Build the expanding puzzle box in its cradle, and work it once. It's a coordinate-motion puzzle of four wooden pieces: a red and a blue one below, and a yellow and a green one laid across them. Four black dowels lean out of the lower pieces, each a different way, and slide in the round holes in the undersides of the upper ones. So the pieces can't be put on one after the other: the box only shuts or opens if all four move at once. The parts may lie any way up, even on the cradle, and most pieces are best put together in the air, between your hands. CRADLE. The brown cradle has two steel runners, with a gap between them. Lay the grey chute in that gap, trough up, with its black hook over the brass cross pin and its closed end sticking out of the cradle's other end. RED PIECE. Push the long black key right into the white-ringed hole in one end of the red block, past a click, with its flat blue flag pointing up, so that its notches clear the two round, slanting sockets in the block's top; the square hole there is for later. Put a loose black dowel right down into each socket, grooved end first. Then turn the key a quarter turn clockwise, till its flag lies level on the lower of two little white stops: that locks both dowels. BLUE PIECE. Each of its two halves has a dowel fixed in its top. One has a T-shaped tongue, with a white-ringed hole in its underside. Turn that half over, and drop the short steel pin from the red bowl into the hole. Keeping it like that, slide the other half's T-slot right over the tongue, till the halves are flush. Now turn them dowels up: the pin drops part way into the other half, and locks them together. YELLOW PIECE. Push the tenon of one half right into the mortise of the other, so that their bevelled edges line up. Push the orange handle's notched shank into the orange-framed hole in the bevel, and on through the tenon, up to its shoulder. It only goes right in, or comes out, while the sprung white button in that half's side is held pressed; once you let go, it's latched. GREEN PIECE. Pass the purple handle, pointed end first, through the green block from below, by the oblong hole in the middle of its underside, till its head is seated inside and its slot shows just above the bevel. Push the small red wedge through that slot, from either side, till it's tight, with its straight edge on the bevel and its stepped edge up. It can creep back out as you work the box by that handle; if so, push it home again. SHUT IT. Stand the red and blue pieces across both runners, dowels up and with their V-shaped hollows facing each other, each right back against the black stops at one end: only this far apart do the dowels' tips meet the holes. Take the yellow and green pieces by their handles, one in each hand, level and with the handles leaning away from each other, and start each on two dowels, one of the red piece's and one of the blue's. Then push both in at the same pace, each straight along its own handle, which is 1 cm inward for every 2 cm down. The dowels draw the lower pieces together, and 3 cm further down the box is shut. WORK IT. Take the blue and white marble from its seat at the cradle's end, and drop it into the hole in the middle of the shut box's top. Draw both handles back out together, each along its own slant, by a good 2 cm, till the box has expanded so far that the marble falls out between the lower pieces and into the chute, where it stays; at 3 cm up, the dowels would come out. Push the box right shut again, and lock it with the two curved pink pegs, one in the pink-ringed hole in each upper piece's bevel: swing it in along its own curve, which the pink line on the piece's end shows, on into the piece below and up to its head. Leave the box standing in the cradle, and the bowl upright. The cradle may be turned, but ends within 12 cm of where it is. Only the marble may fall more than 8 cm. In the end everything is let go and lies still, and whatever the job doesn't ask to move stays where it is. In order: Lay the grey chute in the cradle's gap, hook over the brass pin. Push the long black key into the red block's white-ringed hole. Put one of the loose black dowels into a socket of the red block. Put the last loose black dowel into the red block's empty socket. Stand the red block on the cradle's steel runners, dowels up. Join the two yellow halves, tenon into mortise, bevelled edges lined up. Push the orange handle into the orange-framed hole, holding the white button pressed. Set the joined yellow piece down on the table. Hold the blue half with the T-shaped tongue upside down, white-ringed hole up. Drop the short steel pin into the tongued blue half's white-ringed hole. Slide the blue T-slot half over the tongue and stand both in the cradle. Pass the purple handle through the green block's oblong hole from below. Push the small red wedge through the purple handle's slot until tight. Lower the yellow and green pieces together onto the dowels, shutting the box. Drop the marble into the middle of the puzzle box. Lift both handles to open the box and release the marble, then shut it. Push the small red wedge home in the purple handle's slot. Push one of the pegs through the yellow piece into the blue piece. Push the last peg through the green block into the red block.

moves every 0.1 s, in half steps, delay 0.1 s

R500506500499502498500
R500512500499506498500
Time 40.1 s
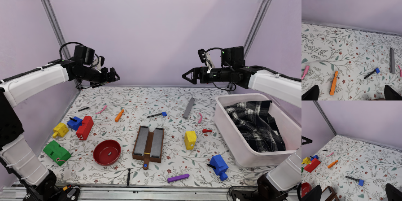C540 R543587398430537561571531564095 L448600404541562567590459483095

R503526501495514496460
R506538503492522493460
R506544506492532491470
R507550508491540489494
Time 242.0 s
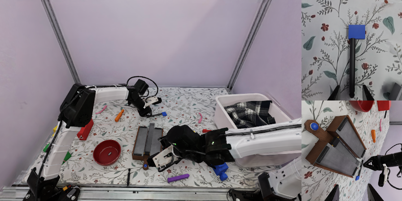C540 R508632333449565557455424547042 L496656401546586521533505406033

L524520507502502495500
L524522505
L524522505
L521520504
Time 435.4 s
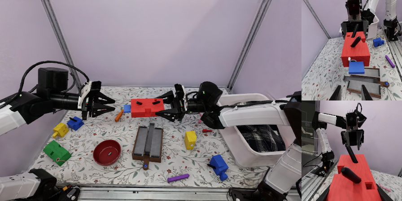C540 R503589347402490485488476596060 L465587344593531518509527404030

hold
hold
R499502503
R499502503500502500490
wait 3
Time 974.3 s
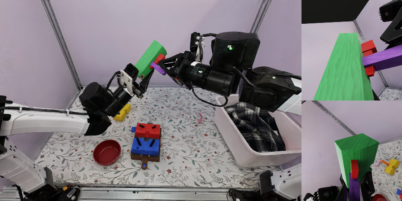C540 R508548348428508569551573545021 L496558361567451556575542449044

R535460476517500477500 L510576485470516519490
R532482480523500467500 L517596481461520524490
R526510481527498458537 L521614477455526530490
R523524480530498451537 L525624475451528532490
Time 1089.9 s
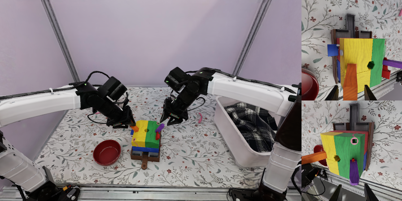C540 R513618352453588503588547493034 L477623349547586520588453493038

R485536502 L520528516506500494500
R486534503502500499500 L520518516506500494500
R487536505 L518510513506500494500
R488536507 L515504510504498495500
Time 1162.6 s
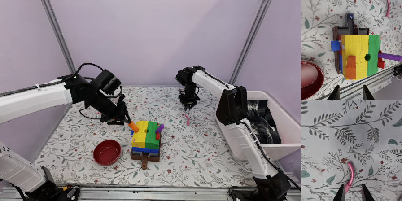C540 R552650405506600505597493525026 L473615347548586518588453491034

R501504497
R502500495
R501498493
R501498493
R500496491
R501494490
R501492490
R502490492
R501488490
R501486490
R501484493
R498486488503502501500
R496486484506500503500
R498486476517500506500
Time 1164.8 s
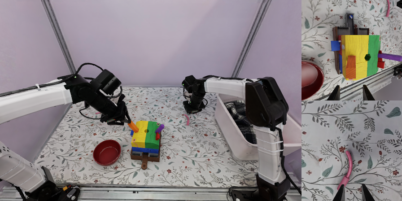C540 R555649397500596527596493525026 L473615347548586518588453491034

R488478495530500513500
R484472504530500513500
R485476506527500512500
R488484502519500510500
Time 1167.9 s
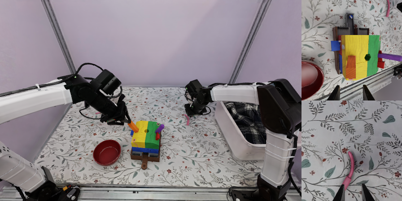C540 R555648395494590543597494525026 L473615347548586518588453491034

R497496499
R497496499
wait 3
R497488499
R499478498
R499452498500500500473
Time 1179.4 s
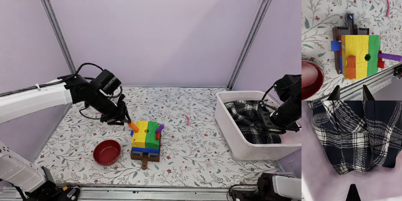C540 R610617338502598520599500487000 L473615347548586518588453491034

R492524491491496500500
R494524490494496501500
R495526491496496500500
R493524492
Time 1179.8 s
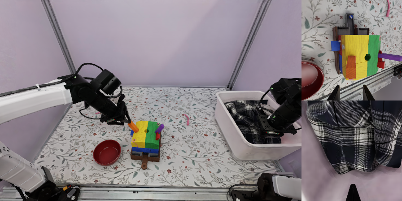C540 R609621337501599515599500489000 L473615347548586518588453491034

R495522491
R496520489500498500500
R498516488
R497512483
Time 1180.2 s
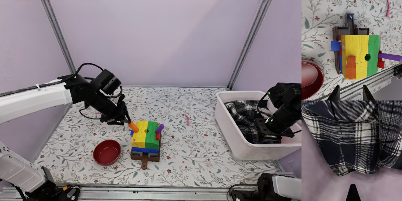C540 R609625336501599513599501489000 L473615347548586518588453491034

R496508481
R496506477
R498502476
R497504470
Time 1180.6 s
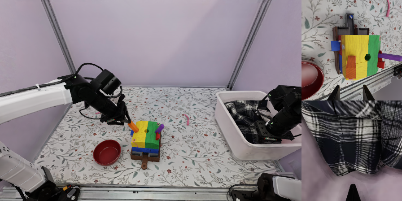C540 R609626335501599516600501490000 L473615347548586518588453491034

R497504465493500499500
R497506463491502500500
R497508458489502501500
R497510454487502501500
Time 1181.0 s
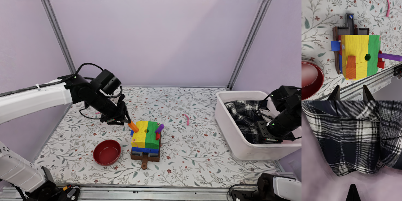C540 R609625334501598519600501491000 L473615347548586518588453491034

R498510451487500501500
R496512447485500502500
R496512443482500501500
R495514441480500502500
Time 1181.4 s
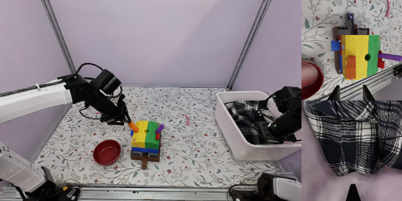C540 R609625334501597523600501491000 L473615347548586518588453491034

R495514438479500503500
R494516437478502501500
R495516434476502502500
R493518435476502502500
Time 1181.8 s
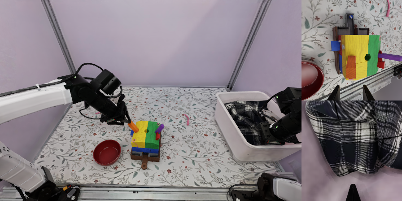C540 R609624333501597525600501491000 L473615347548586518588453491034

R494518437473502501500
R494520439473500501500
R495520441473500501500
R495520441473502501500
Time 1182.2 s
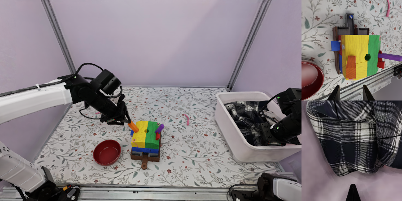C540 R609624332501597525600501491000 L473615347548586518588453491034

R495520441473502501500
R495520441473502501500
R495520441473502501500
R495520441473502501500
R495520441473502501500
R495520441473502501500
R495518446476502502500
R496514452476502502500
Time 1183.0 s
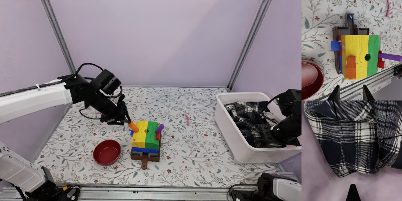C540 R608625330501597524600501491000 L473615347548586518588453491034

R498512455478502501500
R497510458480500502500
R496510461482500501500
R496510461482500501500
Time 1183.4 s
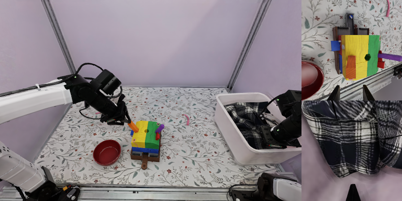C540 R608625329501597522600501491000 L473615347548586518588453491034

R497510463482502501500
R497510463482502501500
R496510461482502501500
R496510461482500501500
R494510457482500501500
R494510453482500501500
R493510451480500502500
R495510450480500502500
R494510453480500502500
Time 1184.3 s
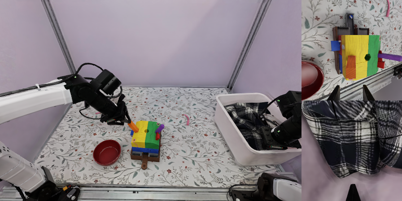C540 R608625328501598522600501491000 L473615347548586518588453491034

R493510456482500501500
R494510457482500501500
R495510459482500501500
R496510461482500501500
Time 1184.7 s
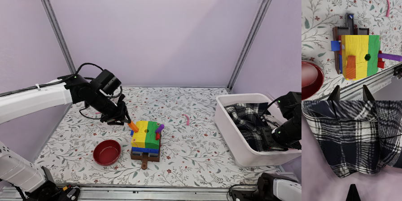C540 R608625327501598522600501491000 L473615347548586518588453491034

R495510462482500501500
R495510462482502501500
R495510462482502501500
R496510461480500502500
R495510462480500502500
R495510462482500501500
R495510462482502501500
R496510461482502501500
R496510461482502501500
R495510462482502501500
R495510462480500502500
R496510463482502501500
R496510463482502501500
R496508468482502501500
R497508470482502501500
R496506481485502502500
R498504492487502501500
R498502505489502501500
R498496517493500499500
R501486527499502498500
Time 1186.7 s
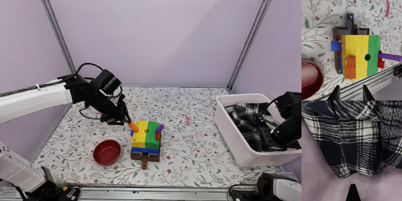C540 R608627327500598518600501491000 L473615347548586518588453491034

R501474538508502498500
R503452546517502497500
R504434553525502495500
R502420556531500494500
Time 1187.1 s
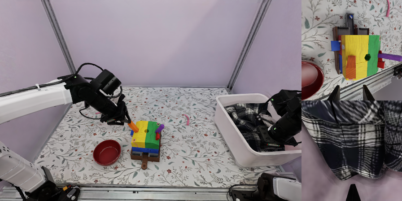C540 R608626330500599515600502491000 L473615347548586518588453491034

R496416555532500496500
R494414554534498495500
R492412555534498495500
R492426548528498496500
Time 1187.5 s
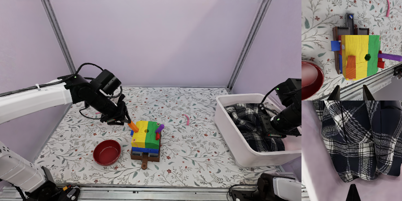C540 R607617335501597526600501492000 L473615347548586518588453491034

R496438541523498496500
R499456531517500497500
R501466522514502497500
R500470521512502498500
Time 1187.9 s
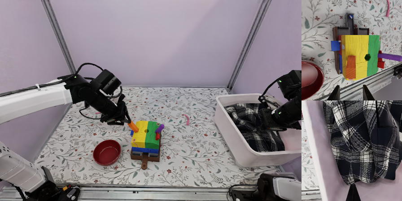C540 R606611339501594533600501495000 L473615347548586518588453491034

R502472520512502498500
R502472520512502498500
R502472520512502498500
R502472520512502498500
R502472520512502498500
R502472520512502498500
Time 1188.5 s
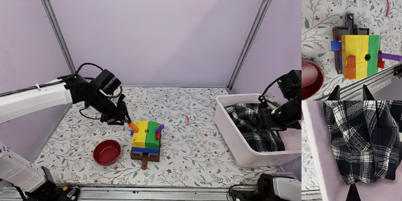C540 R606610339501594534600501495000 L473615347548586518588453491034

R503476517512502498500
R501486513508500498500
R501494511
R500494509
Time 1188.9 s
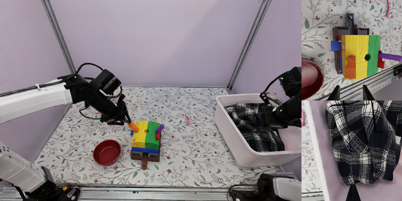C540 R606608340502593537600501494000 L473615347548586518588453491034

R501494511
R500494509
R500494509
R501494511
R501494511
R500494509
R500494509
R500494509
R500494509
R500494509
R500494509
R500494509
R501496506
R500498504
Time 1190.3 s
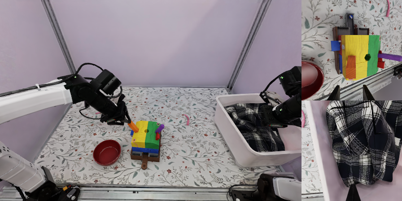C540 R606607341502592538600500494000 L473615347548586518588453491034

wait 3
R496498509
R489496518501496502500
R475492541500492504527
R464488559501488506527
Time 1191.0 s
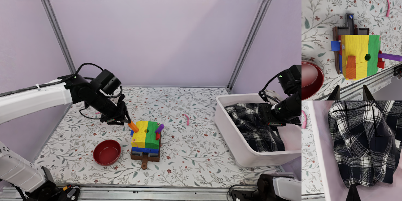C540 R605607342502592539600500495000 L473615347548586518588453491034

R451486573502486508522
R444488577503486510500
R442488576504486511500
R459490553503490510500
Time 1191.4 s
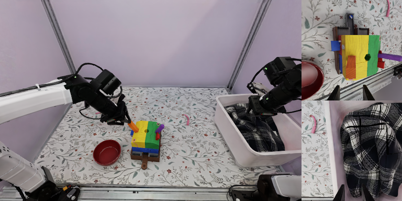C540 R598605354497592538600501504026 L473615347548586518588453491034

R455496550501490511500
R449502552501488511500
R435504564501484511500
R447506553501488511500
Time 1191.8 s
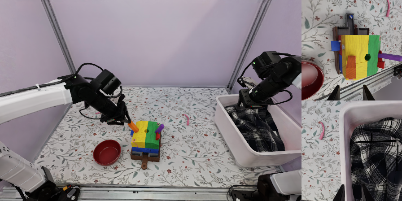C540 R592604363493592539599503510026 L473615347548586518588453491034

R449514552502490508500
R449520552504490507500
R437526560504486507500
R454522549503490505500
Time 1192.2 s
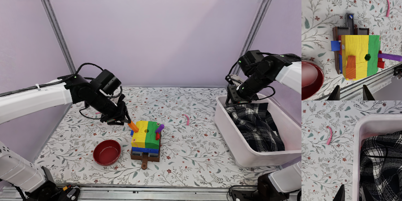C540 R584607371490592538599504516026 L473615347548586518588453491034

R457528547505490504500
R457534547506490503500
R448546554507488501500
R457546542503490501500
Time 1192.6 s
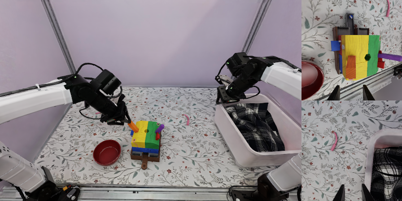C540 R577612378487591539598505521026 L473615347548586518588453491034

R460554539503490498500
R463560537504492495500
R457574538504490495500
R465570528502492495500
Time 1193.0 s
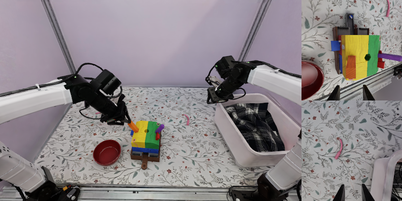C540 R571616384485590541596504526026 L473615347548586518588453491034

R467572527502492495500
R467570527503490494500
R458578531505488493500
R470572519502490492500
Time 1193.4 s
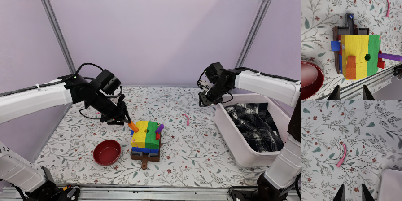C540 R563627390485590542595501531026 L473615347548586518588453491034

R473572517502492492500
R480564518503492494500
R478564519503492494500
R482564512502492495500
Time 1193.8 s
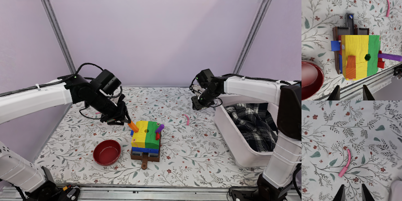C540 R558634393485589543594499534026 L473615347548586518588453491034

R488558507502494495500
R494548506500494496500
R497542504500496496500
R499540503499496494500
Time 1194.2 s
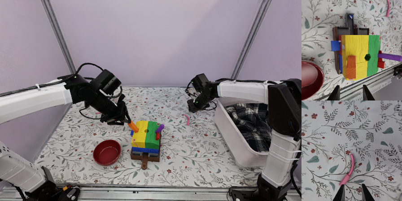C540 R555641396485589544593498537026 L473615347548586518588453491034

R499538498497496495500
R500534496497496495500
R505534497497496495500
R508534498
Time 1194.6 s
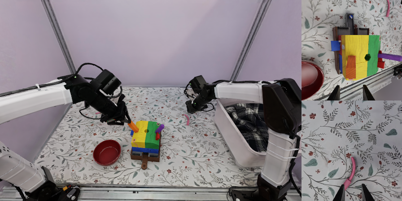C540 R554644398485589544593497537026 L473615347548586518588453491034

R510532497
R510528494
R514524492
R513522490
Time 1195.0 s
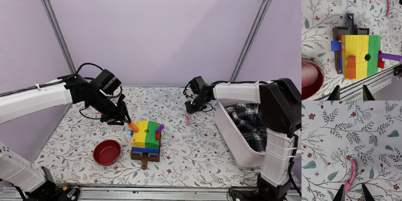C540 R553646399485588545593497538026 L473615347548586518588453491034

R513522490495500496500
R515524489495500496500
R515524489495500496500
R515524489495500496500
R514524488495500496500
R514524488495500496500
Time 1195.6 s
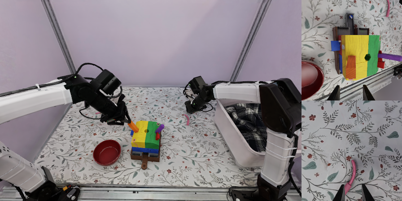C540 R553646399485588545593497538026 L473615347548586518588453491034

R512520489495500496500
R510514494
R510514494
R510514494
R510514494
R510514494
R510514494
R509512492
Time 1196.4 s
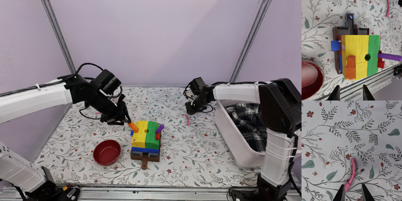C540 R553647398486588544593496538026 L473615347548586518588453491034

R508512493
R508512493
R509510495
R509510495
R509510495
R507510496
R507510496
R507510496
R507510496
R507510496
R507510496
R504508495
R503504498
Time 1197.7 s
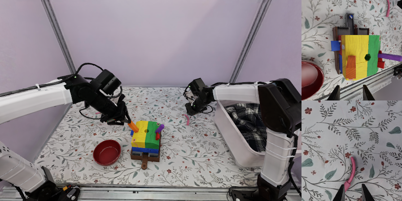C540 R554648397486589543592496538026 L473615347548586518588453491034

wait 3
R501502502
R500508504
R500518512
R498528517
R498536522
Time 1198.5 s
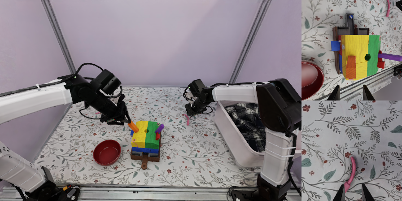C540 R554649397486589543592495538026 L473615347548586518588453491034

R496534525
R496524525
R493516524
R493506524505500504500
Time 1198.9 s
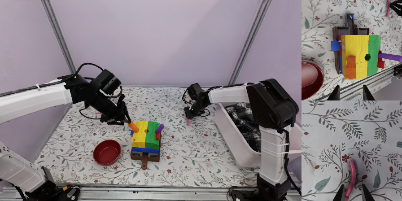C540 R554658399488590541592495538026 L473615347548586518588453491034

R492504523505500504500
R492502523505500504500
R490500524505500504500
R489498525505500504500
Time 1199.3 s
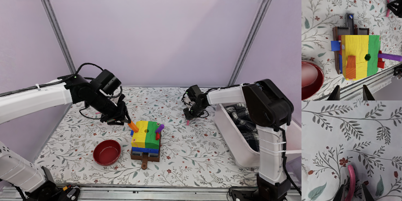C540 R554661400488591541592495538026 L473615347548586518588453491034

R489494522505500504500
R490496519
R493498516
R493498513
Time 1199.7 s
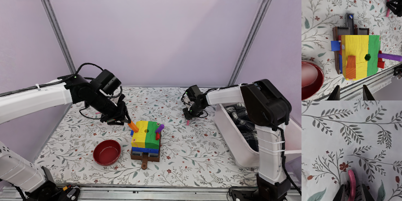C540 R554661402487590542592495538026 L473615347548586518588453491034

R495498512
R494498510
R496498509
R496498509
R496498509
R496498509
R496498509
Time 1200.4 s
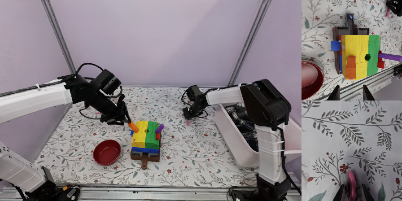C540 R553661402487589543592495538026 L473615347548586518588453491034

R497498506
R497498504
hold
hold
